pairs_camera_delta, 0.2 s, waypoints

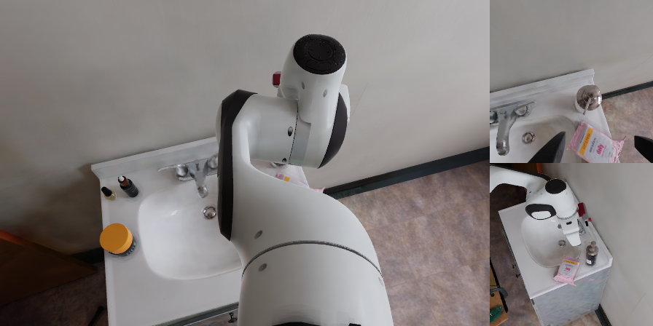R 101 -71 732, 2 22 98, 100 0 -2, 84. Camera 894, -2 -46 -89

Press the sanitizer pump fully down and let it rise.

position x=+1 y=+0 z=+2 rotation rx=-0.2 ry=+0.0 rz=+0.0 grip=+1
